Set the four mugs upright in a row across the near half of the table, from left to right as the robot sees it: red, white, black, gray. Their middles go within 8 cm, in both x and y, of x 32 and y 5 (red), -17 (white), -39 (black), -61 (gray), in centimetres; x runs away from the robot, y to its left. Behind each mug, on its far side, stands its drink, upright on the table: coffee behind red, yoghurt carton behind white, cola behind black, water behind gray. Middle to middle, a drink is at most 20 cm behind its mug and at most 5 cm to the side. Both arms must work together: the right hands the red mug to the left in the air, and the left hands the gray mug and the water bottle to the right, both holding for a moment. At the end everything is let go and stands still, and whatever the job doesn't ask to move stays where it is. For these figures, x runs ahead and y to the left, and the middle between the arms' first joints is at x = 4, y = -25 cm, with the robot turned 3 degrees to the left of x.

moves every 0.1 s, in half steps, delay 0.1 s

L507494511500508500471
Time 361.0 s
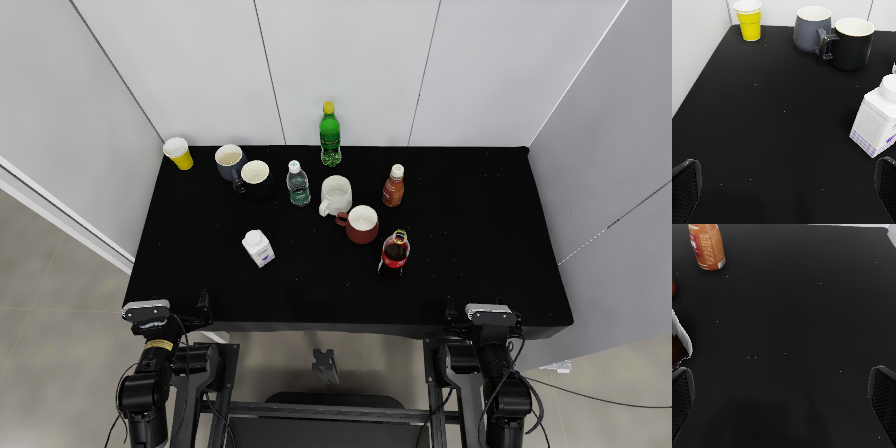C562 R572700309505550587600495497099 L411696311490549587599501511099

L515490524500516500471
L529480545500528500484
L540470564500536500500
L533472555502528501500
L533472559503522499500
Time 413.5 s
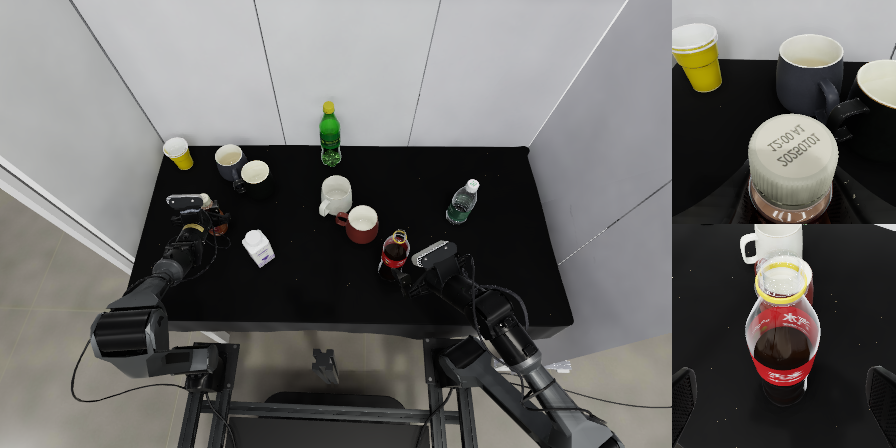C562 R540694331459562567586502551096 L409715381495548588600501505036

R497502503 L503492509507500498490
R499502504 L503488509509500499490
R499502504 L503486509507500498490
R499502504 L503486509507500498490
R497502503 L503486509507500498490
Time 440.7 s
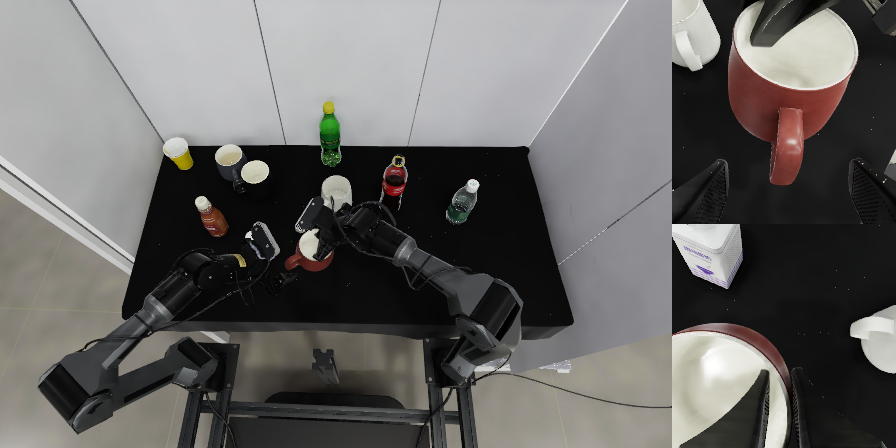C562 R486701352457583536547487587011 L468702331557574536554500416068

L515522507
L513520506
L513520504
L513522504
L511522504
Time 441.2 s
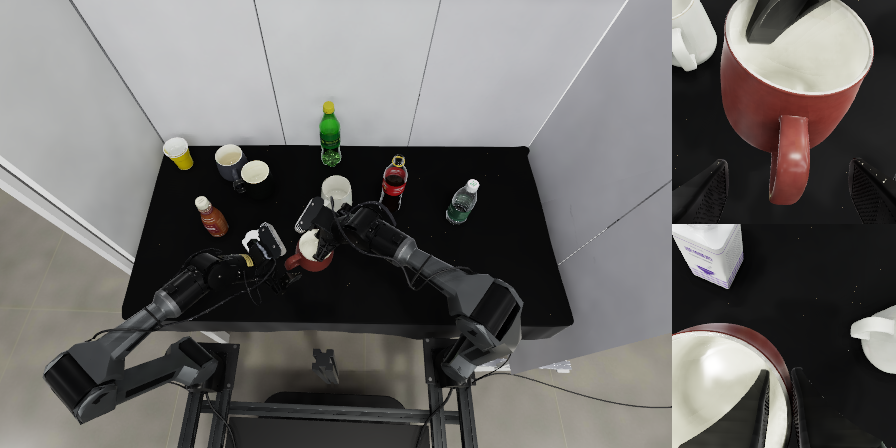C562 R486701352457583536547487587011 L470706333557574536553500416068

L510518503
L508512501500500500460
L506508500500500500460
L504506499500500500460
L502508501498500499466
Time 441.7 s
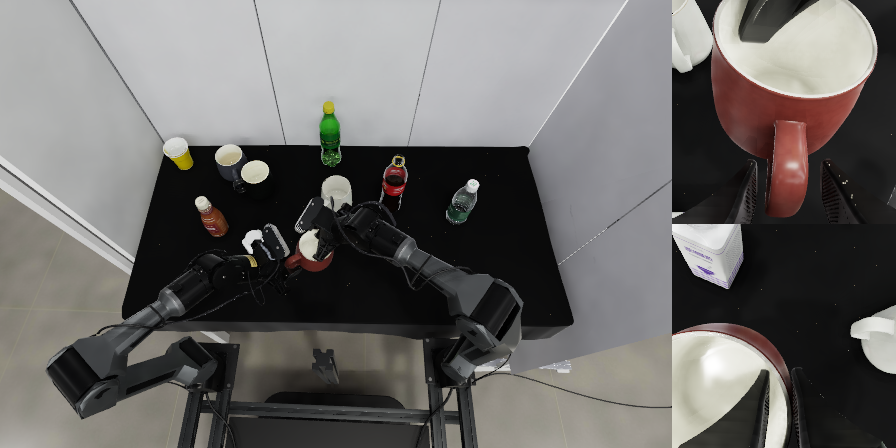C562 R486701352457583536547487587011 L471707334557574536553500415028

L502508501498500499479
L503506499496496499485
L503508499493492496486
L503508499491492495486
L503506499491490495490
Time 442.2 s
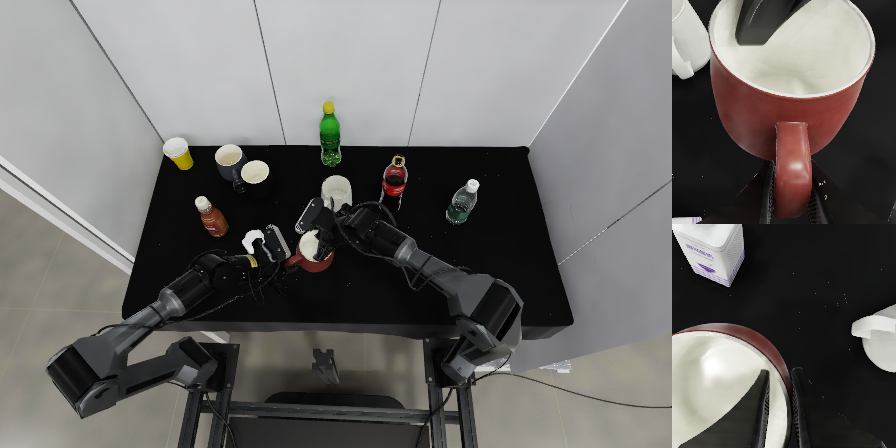C562 R486701351457583535547487588011 L471707334557574536549505413015

L503506499491490495490
L503506499489490494490
L503506499489490494490
L501506498489490494490
L503506499489490494490
L503506499489490494490
L503506497489490494490
L503506499489490494490
L503506499489490494490
L503506499489490494490
L501506498489490494490
L503506499489490494490
R499500502499500502537 L503506499489490494490
R499498502499500502537 L503506497489490494490
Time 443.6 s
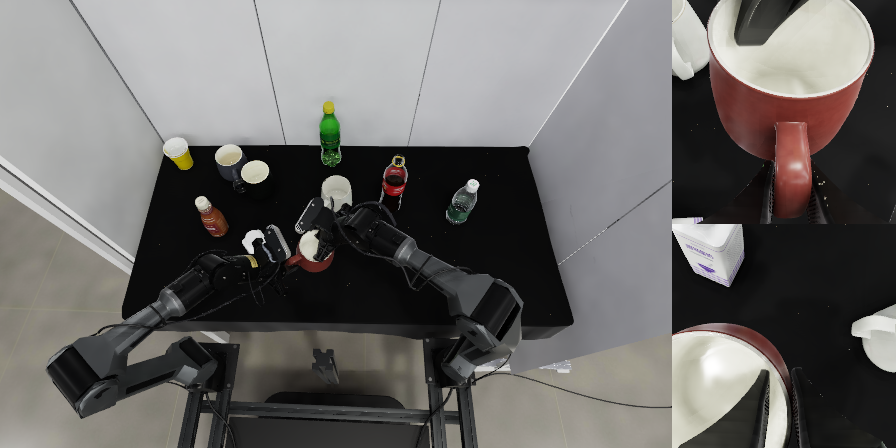C562 R485700352456582536547487587019 L471708334556574536549505413014

R503504497499498497527 L503504499492492493490
R511520491495498490507 L504494501498496493490
R514530488492496487500 L506488506502498492490
R518536485490496484500 L508482509504498493490
R518538485490496484500 L507482511504496493490
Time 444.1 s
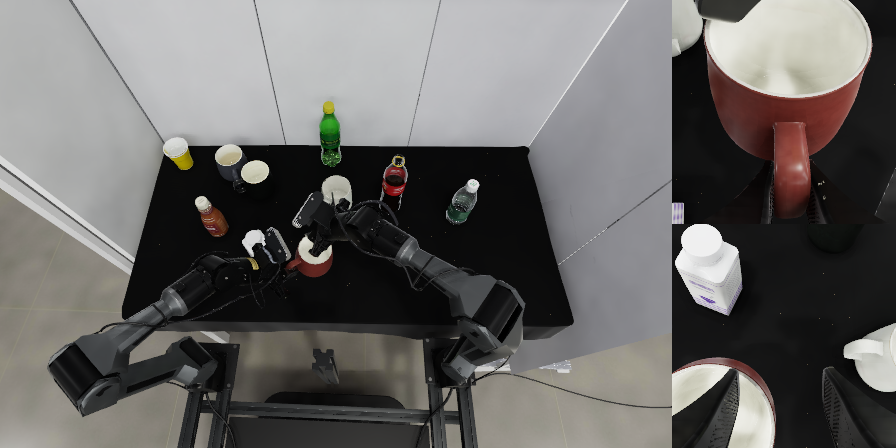C562 R483696353451578540549487586046 L471711332555577533552499414014

R523528480489496482500 L506476513507496492490
R528516478486496479500 L508470513507496492490
R543494470487500481500 L508462515509496490490
R557478462487500481500 L507456517510496489490
R564468460488502484500 L508450520513496487490
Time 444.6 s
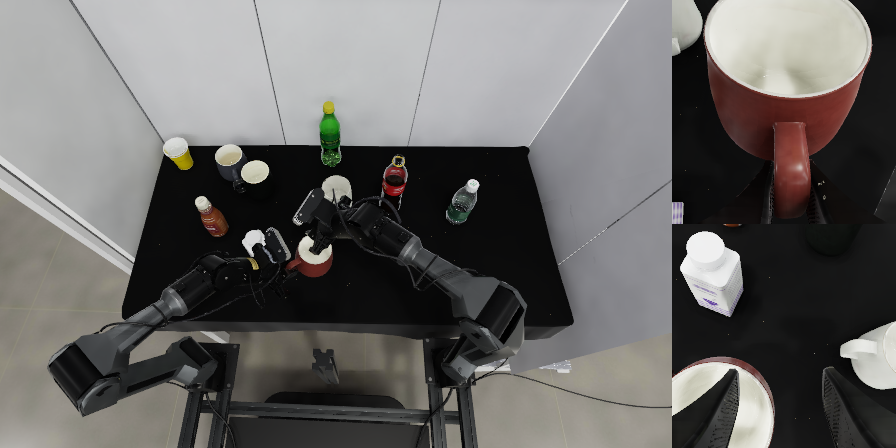C562 R485690352451578540550487586046 L471711332555577533552499414014

R554488465488502484500 L509452518513498487490
R559490473492506491500 L509446518513496485490
R564488477495510496500 L509442518513496485490
R563494481495508496500 L511442518513496485490
R573498484500512500500 L509426518514496483490
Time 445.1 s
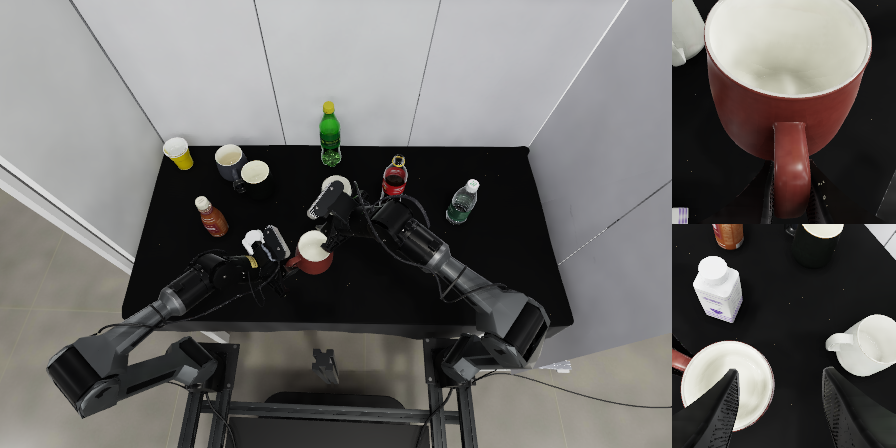C562 R492676349448573544555489583046 L471708333557575534552499414014

R584502487504516506500 L507412517514498483490
R595516491501520504500 L498392514513494485490
R599528494498522499500 L491380514513490487490
R599540494494524494500 L484376512510486489490
R599550492489524490500 L469392517510480489490
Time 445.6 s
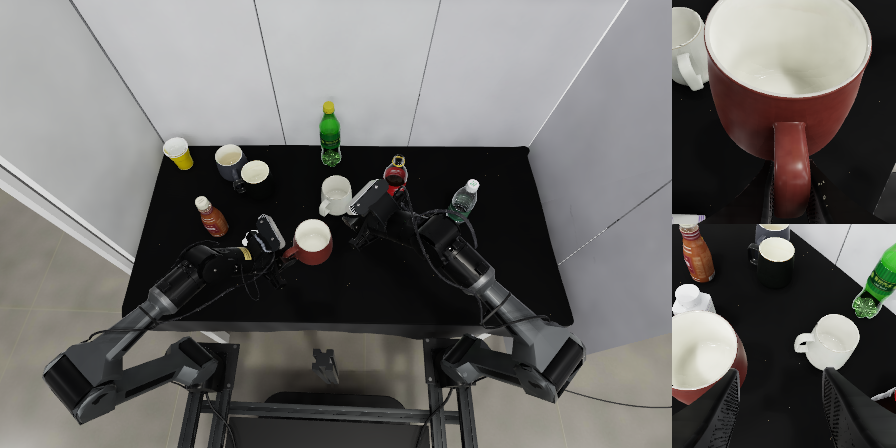C562 R508668348445561558568491573046 L471695334558572537553500415014

R601556493483526488500 L456410519510474489490
R603560494482526486500 L449420521510470489490
R575562491480518485500 L463436517509478490490
R573566488478518484500 L460444521511476491490
R580568486477522486500 L453452522512472489490
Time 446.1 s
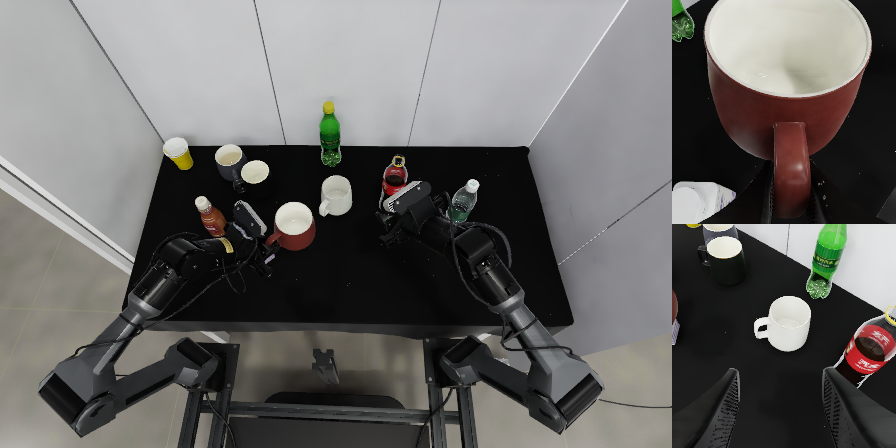C562 R525667349455558568580494559046 L462685336552572545565500424014

R588570487477526488500 L448454525512468489490
R591566485477528488500 L441458525514466490490
R593562484478530491500 L436462523514464490490
R581560482478526491500 L441466519514468490490
R581560482477528493500 L437470513513466492490
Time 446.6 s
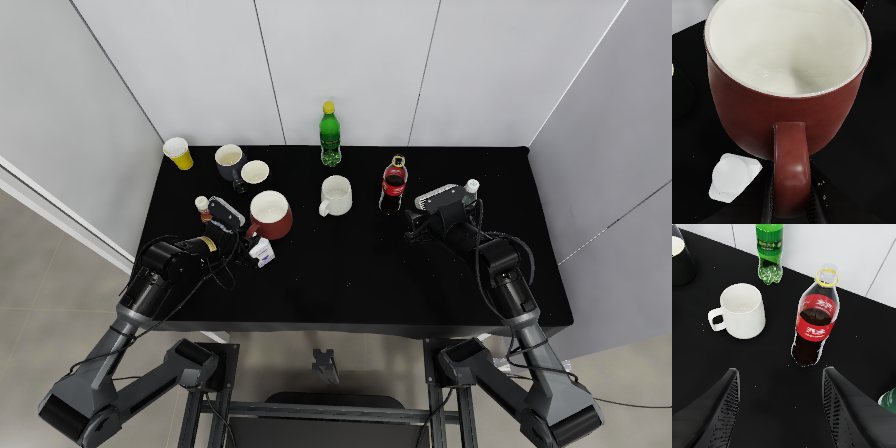C562 R544668349470557576592496539046 L449682341541570558581500442014

R585560484477532494500 L432472509513464492490
R569560482477526494500 L443472507513470492490
R571558483478528497500 L439472501515468494490
R579558484478532497500 L430472496515464494490
R564558483478524497500 L442472498515470494490
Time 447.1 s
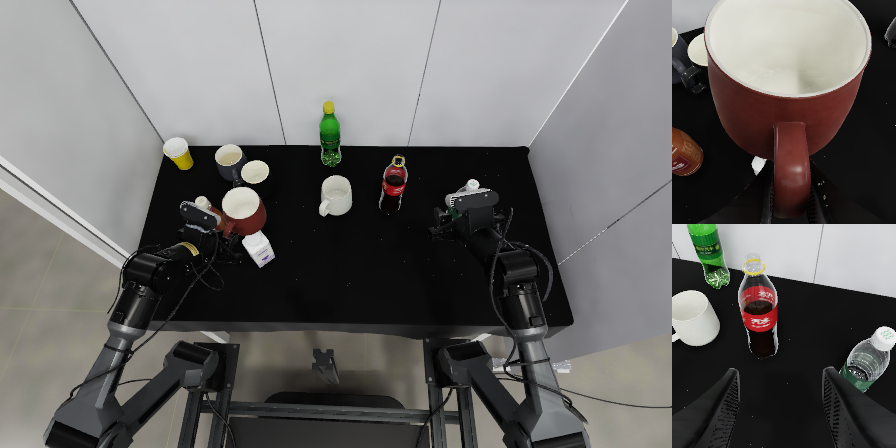C562 R560669349487556582599499516046 L436682340528569567592500461014

R560558484478524497500 L435476492516468497490
R562558484479526500500 L431478486516464495490
R547556486479518500500 L447476489516472497490
R525554487480508498500 L445488488516470497490
R508554490478500497500 L440502485515466499490
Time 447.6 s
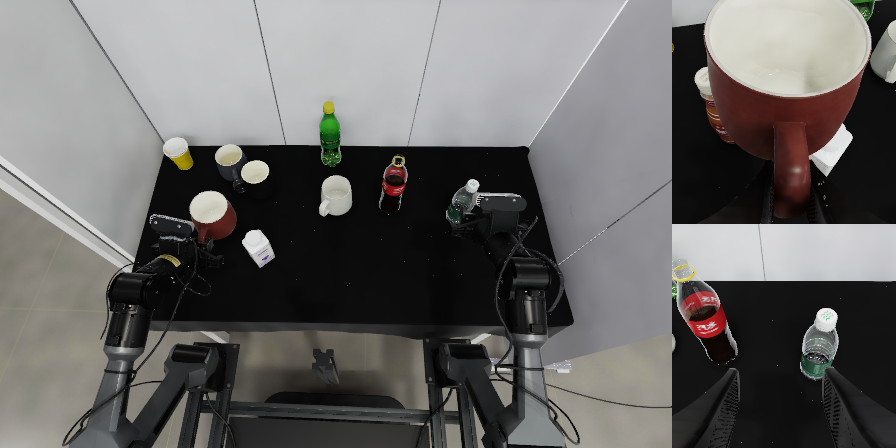C562 R571669348500555583600503499046 L424683337513568572598501482014

R501554490478496497500 L449500490515470499490
R501554490478496495500 L461514498517476499490
R499554489478496495500 L467526506519480500490
R499554489477496494500 L468538508520482498490
R499554489477496494500 L477544512519486500490
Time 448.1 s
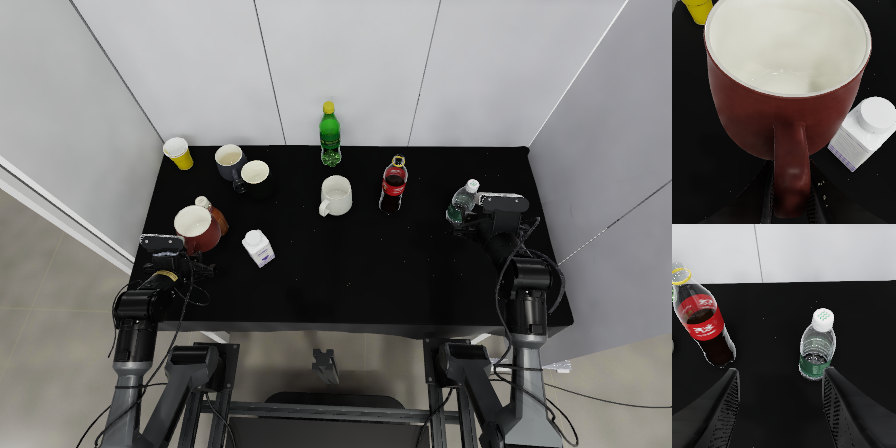C562 R571669348500555584600503499046 L415695333500569573600500500014

R500554487477496494500 L488546517519494500490
R500554487477496494500 L498546520521498500490
R500554487477496494500 L496518520521500500490
R500554487477496494500 L497518522521500500490
R500554487477496494500 L498526525521500500490
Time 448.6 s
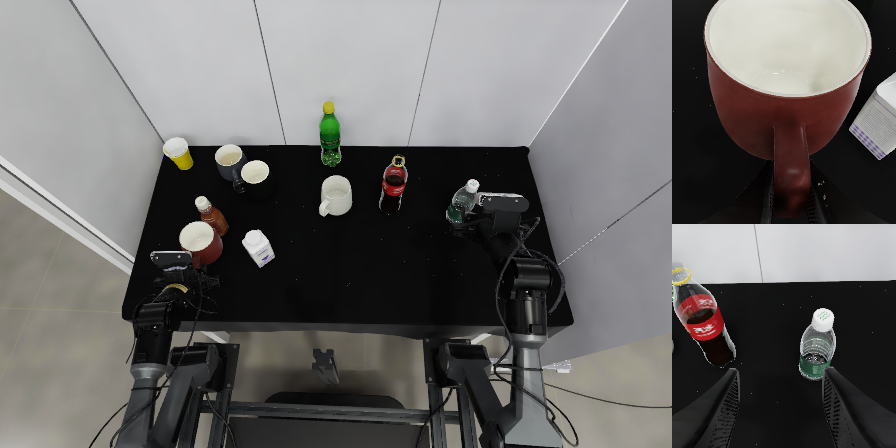C562 R571669348500555584600503499046 L414711333498569572600500503014

R500554487477496494500 L498540527521500500490
R500546487480498496500 L498548525518498502490
R501532490487498496500 L498544527518500502490
R502518494492498498500 L498534527518500502490
R501510498 L498508527518500502490
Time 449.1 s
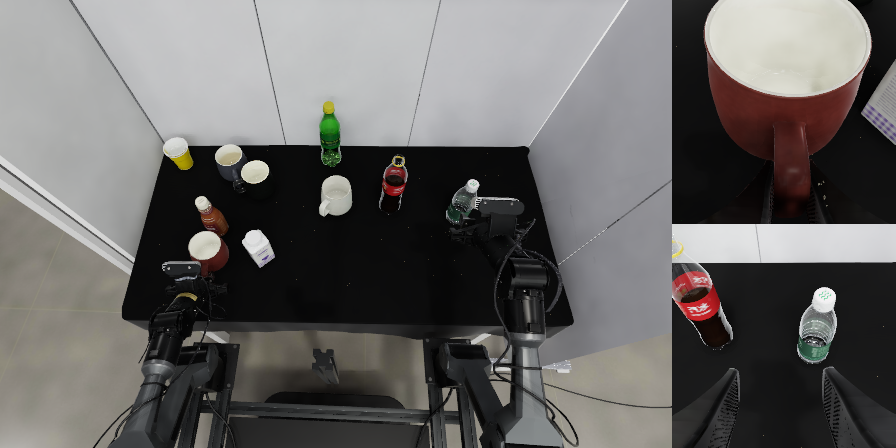C562 R571674347500560580600501499046 L414725334498568574600500503014

R499510497 L498498520515500501490
R499508497 L499496515510500501490
R499508497 L499500508508500501490
R499508497 L498500508506500500490
R499508497 L499496510508500501490
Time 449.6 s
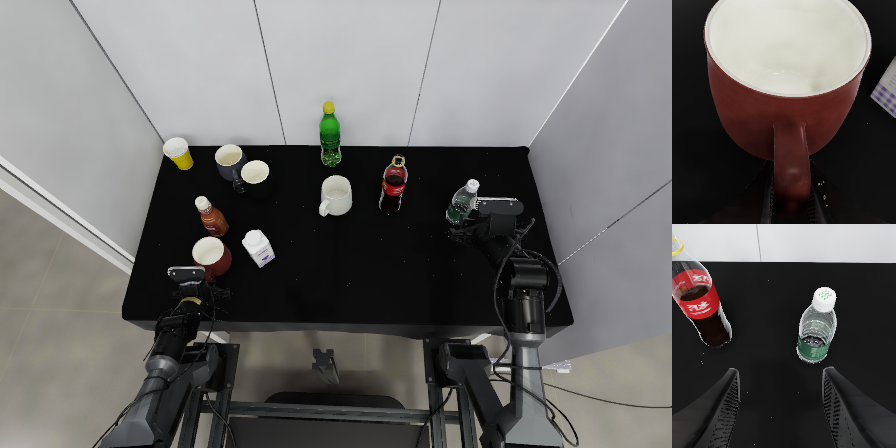C562 R571674347500560580600501500046 L414732332498569572600500502014

R499508497 L498492512508500501490
R499508497 L496490513510498501490
R499506497 L496490513510498501490
R499506497 L496492513510498501490
R499506497 L495486515510498501490
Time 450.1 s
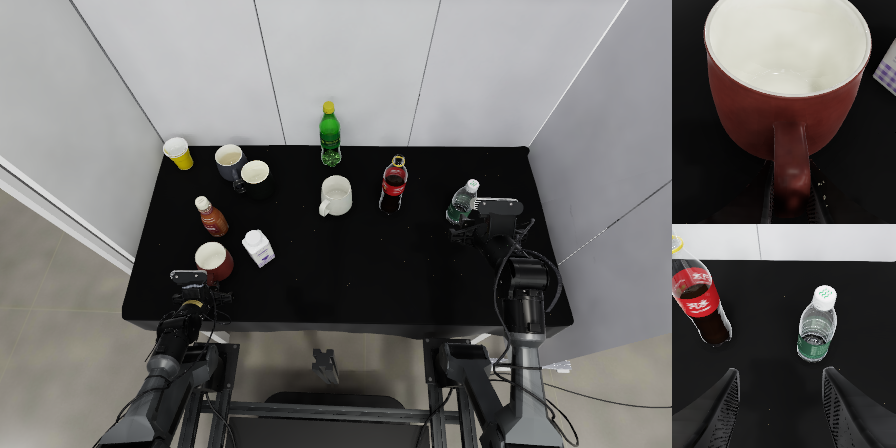C562 R571674346500561579600500500046 L414734331499571571600500502014

R501506498 L497484516510498501490
R500506500 L497484516510498501490
R500506500 L497484516510498501490
R498506499 L497484516510500501490
R498504499 L498484514510500501490
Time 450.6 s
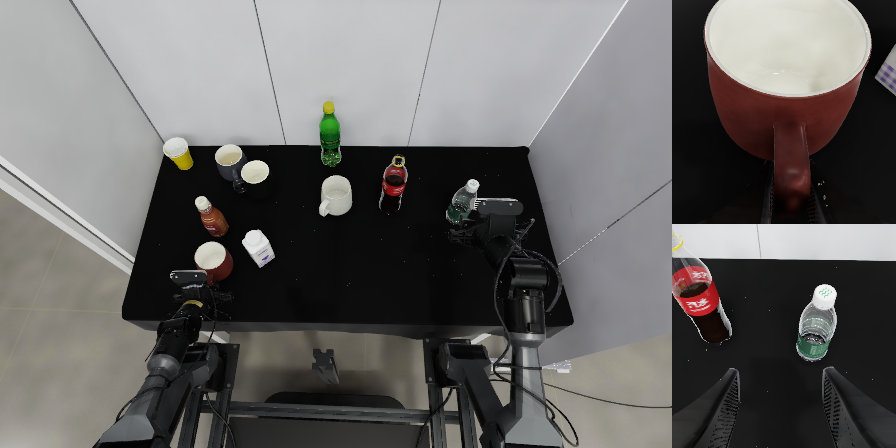C562 R571674346500561579600500500046 L414735331498571571600499503014

R500504500 L498484514508500501490
R500504500 L498484514508500501490
R500504500 L498484514508500501490
R498504499 L498484514510500501490
R498504499 L498484514510498501490
